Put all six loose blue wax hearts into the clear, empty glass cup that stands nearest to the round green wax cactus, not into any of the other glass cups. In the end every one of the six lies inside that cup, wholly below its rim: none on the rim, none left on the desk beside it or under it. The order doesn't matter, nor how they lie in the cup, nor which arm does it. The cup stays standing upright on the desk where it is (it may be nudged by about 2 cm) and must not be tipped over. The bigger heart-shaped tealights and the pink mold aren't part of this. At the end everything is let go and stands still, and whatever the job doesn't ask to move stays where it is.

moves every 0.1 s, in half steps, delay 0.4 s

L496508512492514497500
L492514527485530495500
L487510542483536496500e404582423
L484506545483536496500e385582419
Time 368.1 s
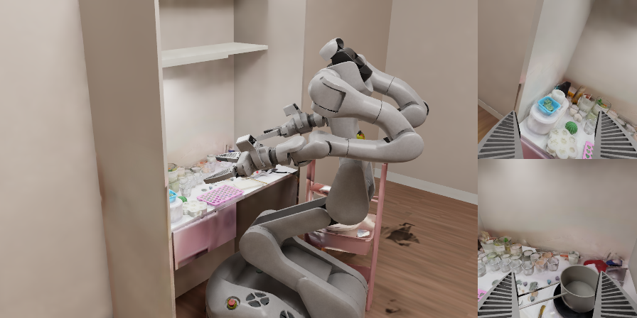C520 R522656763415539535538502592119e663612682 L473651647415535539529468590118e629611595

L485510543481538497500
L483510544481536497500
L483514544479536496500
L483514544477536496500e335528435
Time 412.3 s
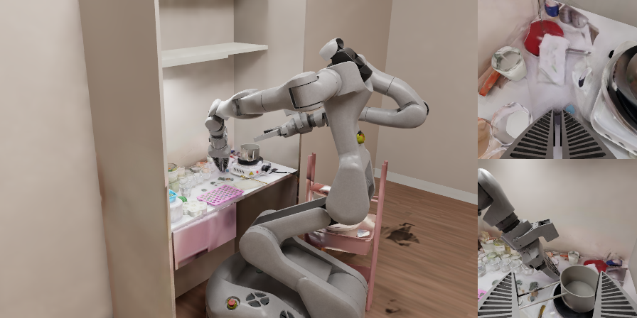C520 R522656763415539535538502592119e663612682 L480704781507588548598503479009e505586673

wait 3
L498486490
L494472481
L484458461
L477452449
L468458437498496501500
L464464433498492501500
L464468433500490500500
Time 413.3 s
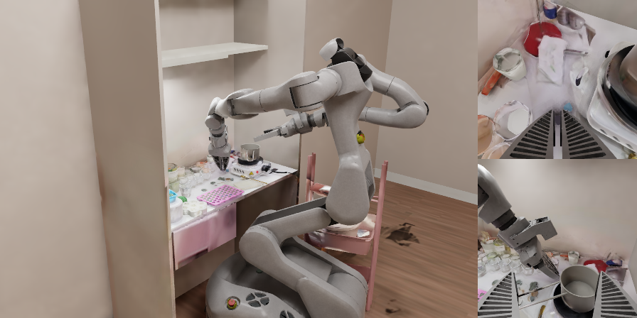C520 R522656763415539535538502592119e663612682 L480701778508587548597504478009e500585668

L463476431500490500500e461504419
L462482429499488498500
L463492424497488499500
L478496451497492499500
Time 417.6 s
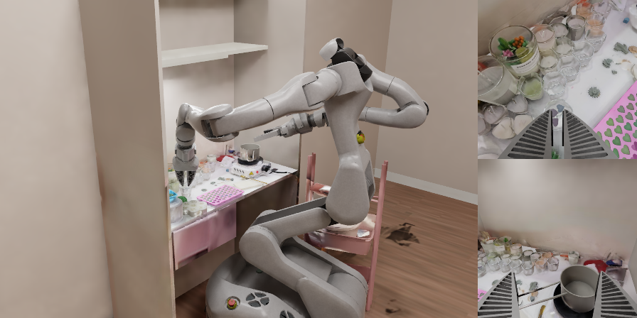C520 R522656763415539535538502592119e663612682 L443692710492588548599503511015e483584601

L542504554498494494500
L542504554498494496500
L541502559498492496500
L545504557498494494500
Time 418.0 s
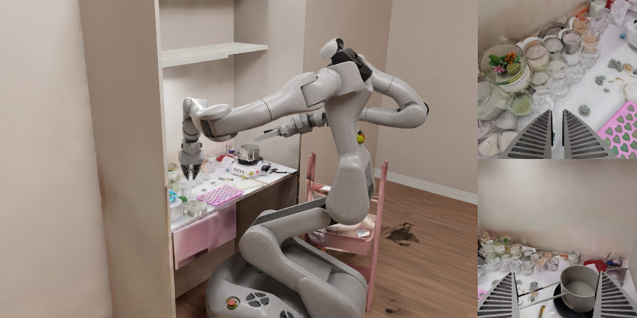C520 R522656763415539535538502592119e663612682 L448689720491588547599501516015e482586607

L545504557498494494500
L545502562498492494500e503500561
L545502557498492494500e503492559
L532492563499492498500
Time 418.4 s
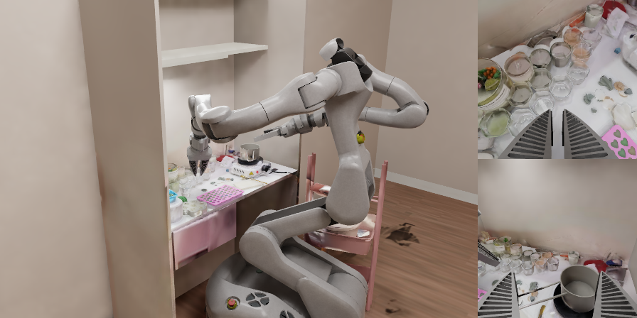C520 R522656763415539535538502592119e663612682 L454689730491588546598499521015e481590616

L534490568501492497500
L542494565500494496500
L543498563500494496500
L544496566500492496500e517488564
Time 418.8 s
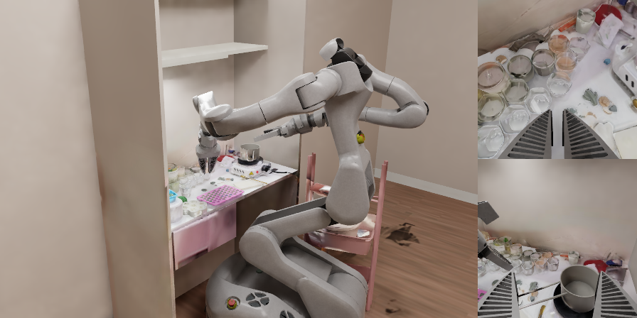C520 R522656763415539535538502592119e663612682 L463690742492589544596495527015e483592628

L543496564500492496500e517484562
L533492564499492498500
L536494567501494497500
L541500563501494497500
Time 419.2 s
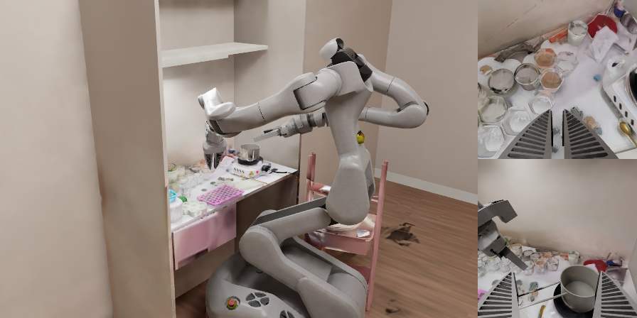C520 R522656763415539535538502592119e663612682 L469690753491590543595494532015e485593638

L537506558
L533512554
L525512546
L517506536
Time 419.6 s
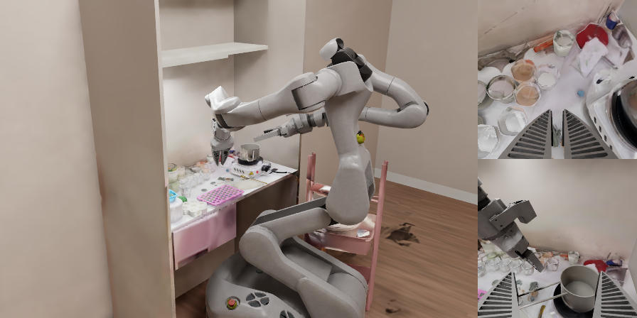C520 R522656763415539535538502592119e663612682 L477690765492590543592491537015e489591650

L511508526
L506512519
L503512514
L503508512
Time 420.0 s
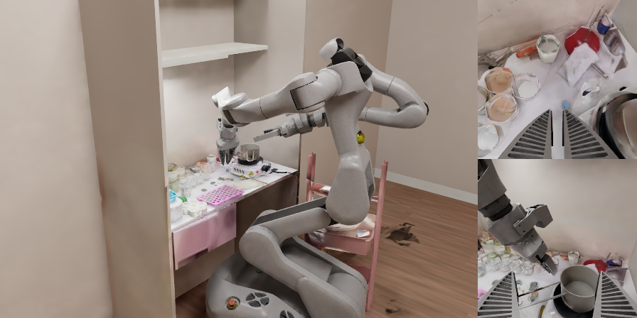C520 R522656763415539535538502592119e663612682 L483693775492590543592490539015e496590661

L500508511e515488520
L500506511e515488520
L501500513
L505504511
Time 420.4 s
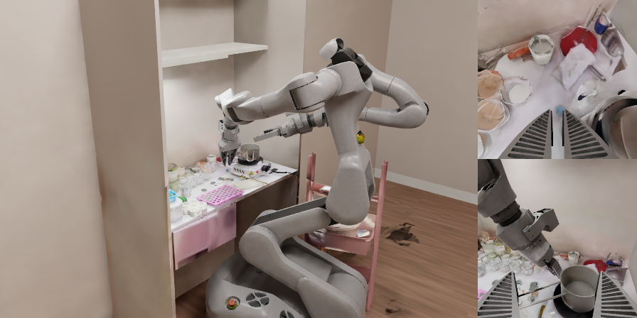C520 R522656763415539535538502592119e663612682 L485696779492590543592490539015e499589666

L500504506
L500500504
hold
L496498502
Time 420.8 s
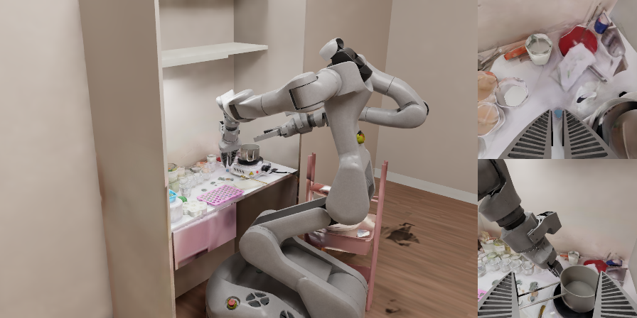C520 R522656763415539535538502592119e663612682 L485698780492590543592490539015e501588669

L496498502
L496498502
hold
hold
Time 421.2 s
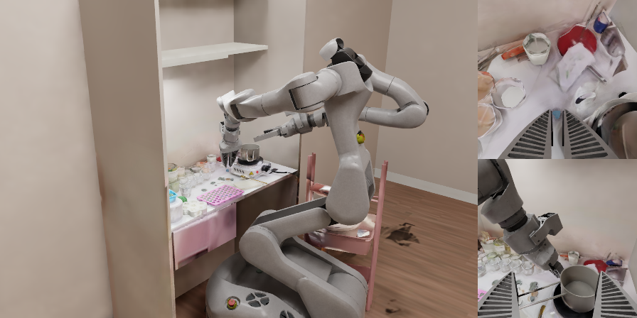C520 R522656763415539535538502592119e663612682 L485699781492590543592490539015e502588670

hold
L499508503
L498514505
L500514506
L500512506
L502508504
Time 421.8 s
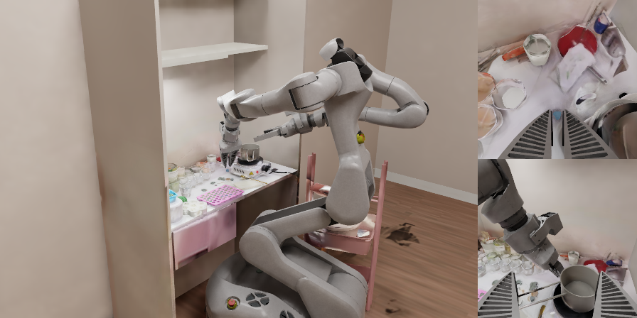C520 R522656763415539535538502592119e663612682 L485699781491590543592490539015e503587670

L502508504
L502512504
L503510503
L505506502
